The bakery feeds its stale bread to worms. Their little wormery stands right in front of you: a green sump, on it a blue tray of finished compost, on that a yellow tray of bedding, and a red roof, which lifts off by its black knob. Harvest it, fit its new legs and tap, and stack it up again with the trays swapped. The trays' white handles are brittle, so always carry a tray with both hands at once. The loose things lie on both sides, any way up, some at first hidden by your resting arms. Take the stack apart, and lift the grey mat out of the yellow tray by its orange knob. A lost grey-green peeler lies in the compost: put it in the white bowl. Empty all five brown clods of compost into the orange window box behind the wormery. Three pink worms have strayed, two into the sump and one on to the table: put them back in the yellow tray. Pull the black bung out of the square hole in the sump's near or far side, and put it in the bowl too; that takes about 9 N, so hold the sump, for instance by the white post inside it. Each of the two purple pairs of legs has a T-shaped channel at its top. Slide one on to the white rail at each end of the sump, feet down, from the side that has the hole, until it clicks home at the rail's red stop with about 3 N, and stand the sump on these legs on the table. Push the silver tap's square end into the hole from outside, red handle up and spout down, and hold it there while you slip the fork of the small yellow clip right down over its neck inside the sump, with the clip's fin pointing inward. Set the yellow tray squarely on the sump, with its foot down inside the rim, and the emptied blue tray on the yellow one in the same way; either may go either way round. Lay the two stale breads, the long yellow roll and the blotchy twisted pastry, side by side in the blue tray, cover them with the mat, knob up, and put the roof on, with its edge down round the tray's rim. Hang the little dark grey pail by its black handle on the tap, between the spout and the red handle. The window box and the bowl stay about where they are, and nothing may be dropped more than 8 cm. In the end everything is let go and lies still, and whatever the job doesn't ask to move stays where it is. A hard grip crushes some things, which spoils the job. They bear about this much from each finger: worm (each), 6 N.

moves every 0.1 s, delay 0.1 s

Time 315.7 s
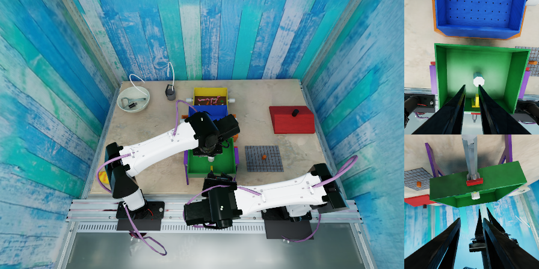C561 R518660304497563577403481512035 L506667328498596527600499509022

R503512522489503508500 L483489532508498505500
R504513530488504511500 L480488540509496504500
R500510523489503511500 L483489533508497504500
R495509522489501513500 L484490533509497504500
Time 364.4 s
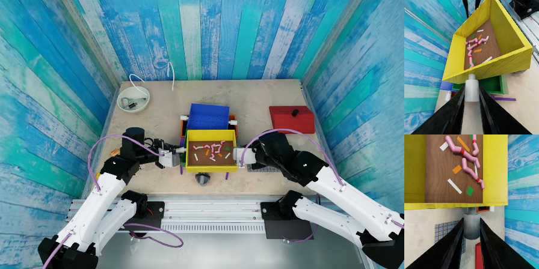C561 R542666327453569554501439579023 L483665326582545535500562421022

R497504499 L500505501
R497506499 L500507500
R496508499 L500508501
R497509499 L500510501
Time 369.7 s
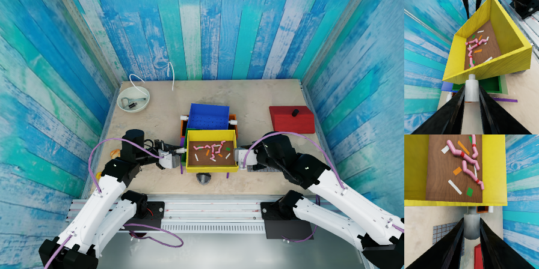C561 R542666326450567555501437577023 L483665326583542536501564423022

R498500500497502499490 L499501501497499502490
R498494500497502499490 L499495501497499502490
R498488500497502499490 L499489501497499502490
R498485500497502499490 L499485501497499502490
R498482500 L499481500
R498485501 L499484501
R498489501 L500490502
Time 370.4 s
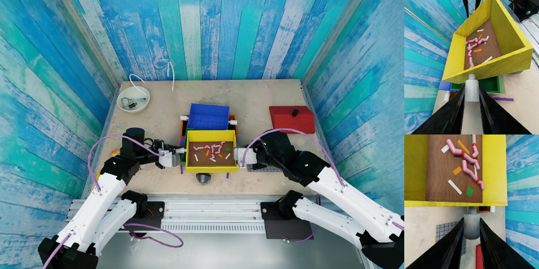C561 R542665326451570552500441581023 L483665325582546534500559420022

R498492502503501501490 L500493503
R498494502503501501490 L500496503
R498498502503501501490 L500499503
R498499503 L500499503
R498499503 L500498503
R498499502 L500498503
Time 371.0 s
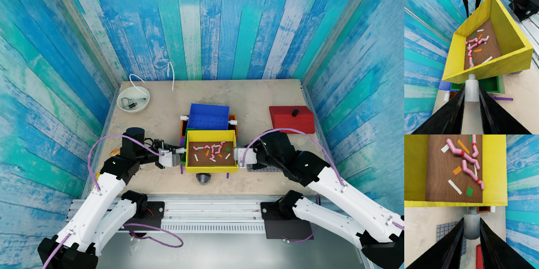C561 R542665326451570552500440580023 L483665325582546534500560420022

R498498502 L500498503
R498498502 L500498503
R498499502 L500498502
R498498502 L500498502
R498498502 L500499502
R498498502 L500499502
R498500502 L500500502
R498501502 L500501502
R498503502 L500503502
R498504501 L500505502
R498505501 L500507501
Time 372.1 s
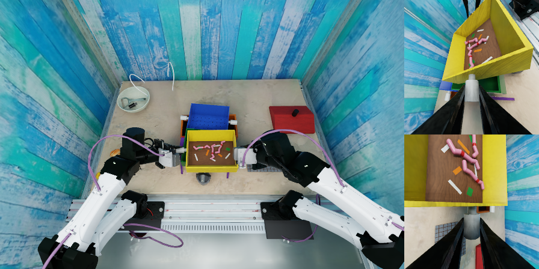C561 R542666326451568554501439579023 L483665326582545535500562421022

R498506500 L500508500
R498508500 L499511500
R498511500 L499513500
R498511500 L499512500
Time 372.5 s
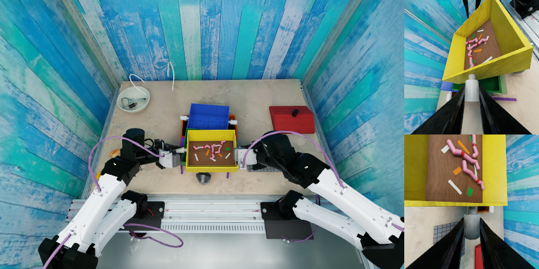C561 R542666326450567555501437578023 L483665326583544536500563423022

R498511500 L499512500
R498511500497502499490 L499512500
R498511500497502499490 L499512500497499500490
R497511499497502499490 L499512500497499500490
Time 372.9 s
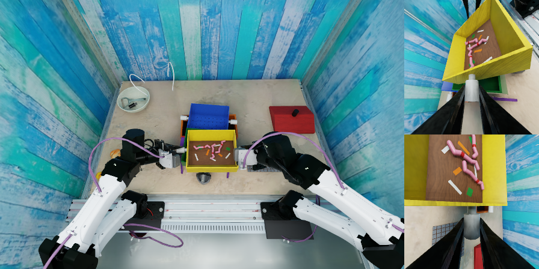C561 R542666326450566555501436577023 L483665326583543536500564423022

R497511499497502499490 L499512499497499501490
R498511499496502499490 L499512499496499501490
R498511499496502499490 L499512500496499501490
R497511499496502499490 L499512499496499501490
R498504499496502499490 L499504499496499501490
R498496499496502499490 L499496499496499501490
R498489499496502499490 L499490499496499501490
R498482499496502499490 L499483499496499501490
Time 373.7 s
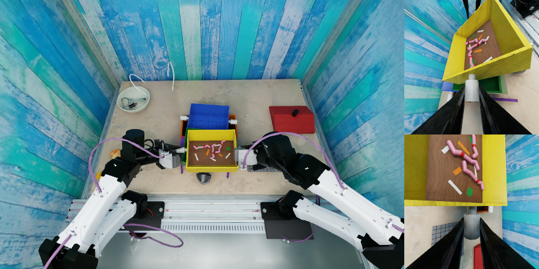C561 R542666327450567555500437577023 L483665326583543536501564423022

R498474499497502500490 L499473499
R498466500 L499465500
R496462503502502501490 L497462506501502500490
R494463505502504501490 L495463511502503500490
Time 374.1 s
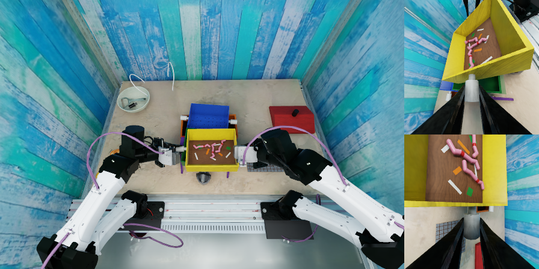C561 R542661326452570552501440580023 L483660326582546534500560420022

R492468509502505501490 L494467516503506499490
R491473509502506501490 L493473517503506499490
R491476508503506501490 L493476515504506499490
R493480504503504501490 L495479508504505499490
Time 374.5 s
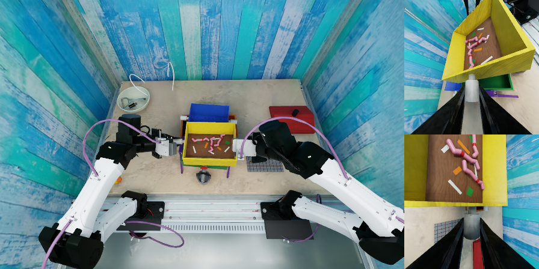C561 R540656329455571554504441581023 L481656332583548530496558418022

R494480503503504501490 L497477506505505498490
R495480503503503501490 L498477506505505498490
R495480504503503501490 L498477507505505498490
R495480504503503501490 L498478506505505498490
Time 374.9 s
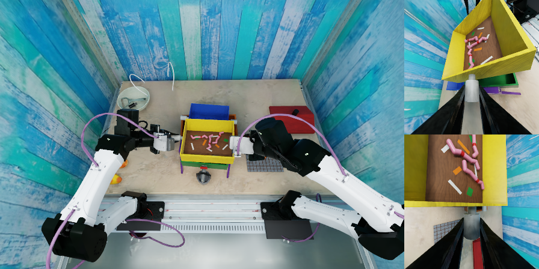C561 R538655331456571555507441581023 L480655335583548528494558419022

R494481503503503501490 L498478506505505498490
R494481503503503501490 L497479505505505497490
R495482502503503501490 L498479504505505497490
R496483501503502500490 L499481502504504497490
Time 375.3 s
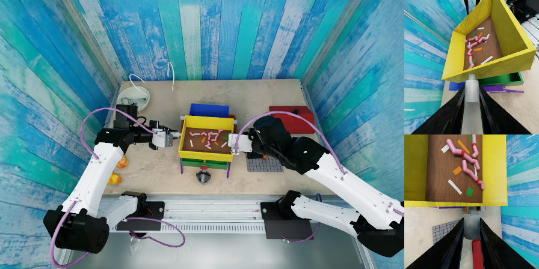C561 R537653332457571556508441580023 L479653337584548527492558419022

R497483500503502501490 L500481500504504497490
R498484500503501501490 L500482499504503497490
R498485500 L500482498504503497490
R498485500 L500483498504503497490
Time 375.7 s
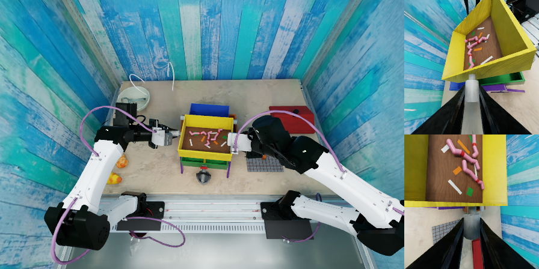C561 R537653332458571557509441580023 L479653338584548526492558419022

R498486500 L500483498504503498490
R498489501 L501486498504503498490
R499494500 L502491498502502498490
R499498500 L502495497501502498490
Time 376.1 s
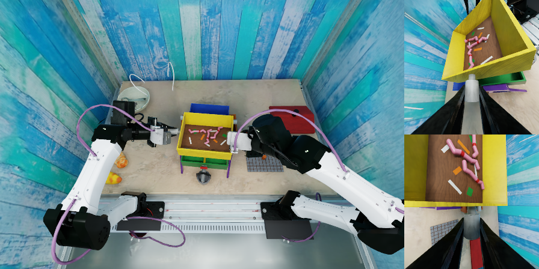C561 R537650332458569559509439578023 L479650338584547527492560421022

L502496498501502498490
L502496498501502498490
L502496498
L502497498
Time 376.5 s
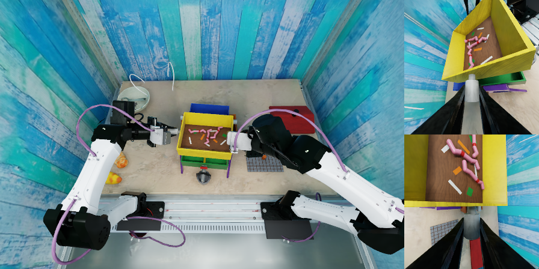C561 R537650332458569559509439578023 L478649338584547527492561421022

L502497498
L502497498
L502497498
L502497498
L502497498
L502497498
L502498498
L502498499
L502498499
R499506502 L501505501
R498514505 L500512503
R497524505 L500522503
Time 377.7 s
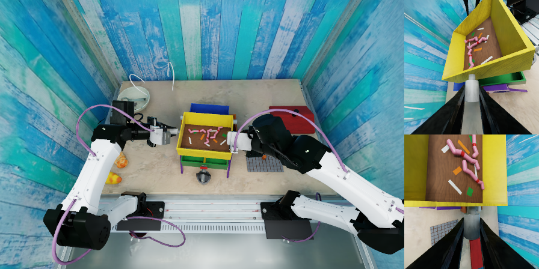C561 R537650332457569559509439578023 L478649338585546527492561421022

R497531504 L500530503
R498527504 L501527503
R499522504 L501522503
R500519504 L501519504
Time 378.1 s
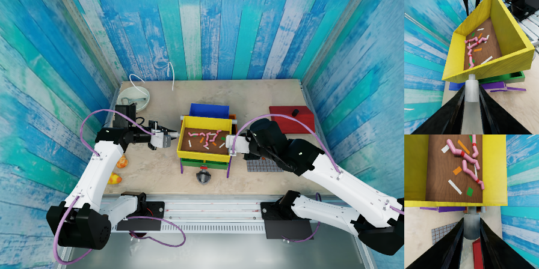C561 R536657332457570557509440579023 L478656338585547526491560420022

R500519504 L501519504
R500515504 L501514504
R500513504 L501513503
R500513504 L501513503
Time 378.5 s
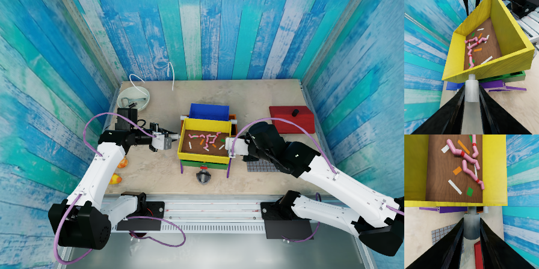C561 R536660332457569558509440579023 L478660338585546526491560421022

R500515504 L501515503
R500512504 L501512503
R500512504 L501512503
R500513504 L501513503
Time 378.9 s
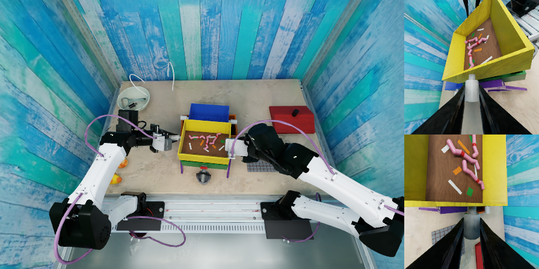C561 R536662332457569558509440579023 L478662338585546526491560421022

R500513504 L501512503
R500510504 L501510503
R500508504 L501508503
R500507504 L501507503
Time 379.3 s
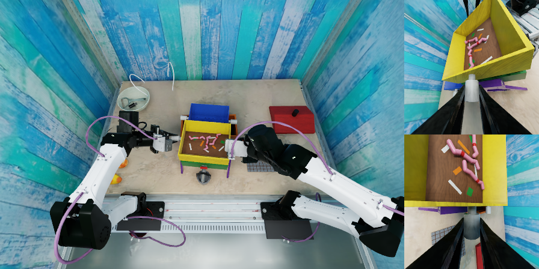C561 R536663332457569558509440579023 L478663338585546526491560421022

R500507504 L501507503
R500507503 L501507503
R500506503 L501506503
R500503502 L501503502
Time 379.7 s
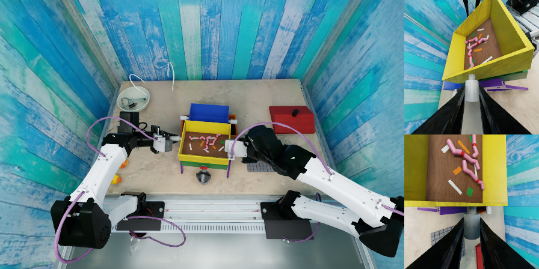C561 R536665332457569558509439579023 L478665338585546526491561421022

R500501502
hold
R500502501 L501501500
R500503500 L501503500
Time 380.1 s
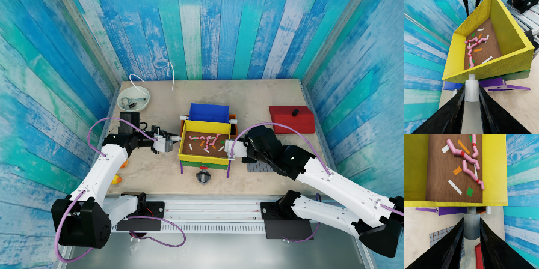C561 R536665333457569559509439578023 L478665339585545527492562422022

R500505500 L501505500
R500506500 L500506500
R500507500 L501506500
R500506499 L500506500
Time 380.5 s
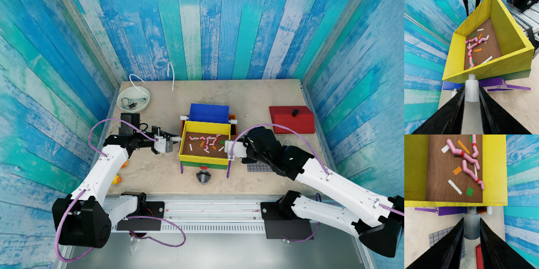C561 R536667333457569559509439578023 L478667339585545527492562422022

R500507499 L500507499
R500509499 L500509499
R500508499 L500508499
R499508499 L499508499497499501490
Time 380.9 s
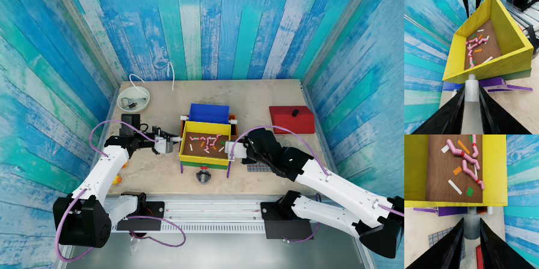C561 R537668333457568560509438578023 L478667339586543527492564423022

R498507499 L499508499497499502490
R498508499 L499509499496498502490
R498507499 L499509499496498502490
R498507499 L499509499496498502490
R498507499 L498509499496498502490
R498507499 L498509499496498502490
R498507499 L499509499496498502490
R498507499498500499522 L499509499496498502523
R498507499498500499522 L498509499496498502523
R499507499498500499519 L498509499496498502520
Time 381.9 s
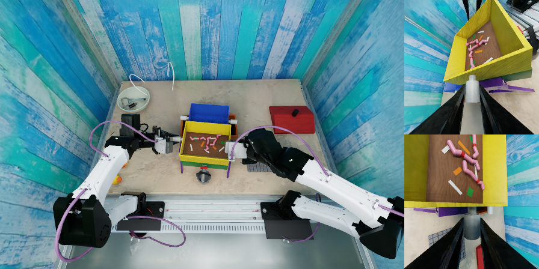C561 R535668332455568558509439579043 L480664339589537525492568427043

R503504501 L492520499491494507500
R505502502501503498500 L490523499490493509500
R505501502501503498500 L490523499490493509500
R511497501501503498500 L486519500490493509500
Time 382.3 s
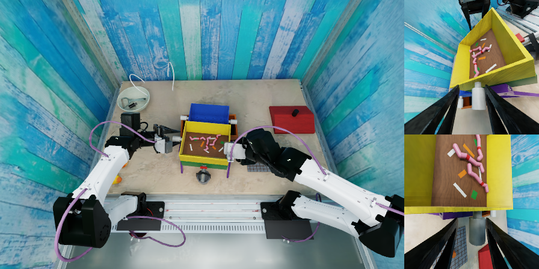C561 R535669332454569556508440580043 L480663339590536524492569428044

R516491499501503498500 L482513500490493509500
R523490497501502498500 L476510500496494508500
R528489494 L472505501503495507500
R531490494500501497500 L471503499508497506500
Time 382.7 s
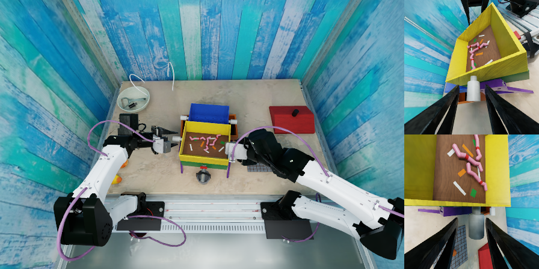C561 R538667332455567559512439578043 L475666339588540527494565424044

R529494491499499496500 L473500496510499505500
R528497489498498495500 L477499497509501504500
R527496488498497496500 L480499498507502504500
R524498500495496496500 L487500513497502504500
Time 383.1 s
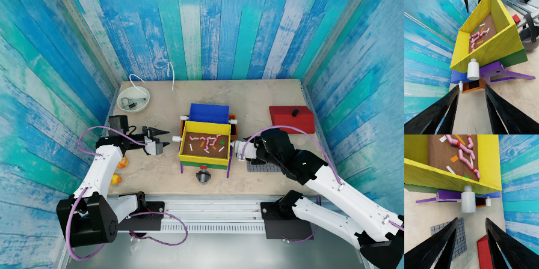C561 R546665331457567560513439578043 L468666340586538533494572431044

R520500512493496497500 L493502527488502503500
R514502525490495498500 L498504536482501504500
R506502531488493499500 L500508537479500505500
R501500522491492500500 L500508523482499506500
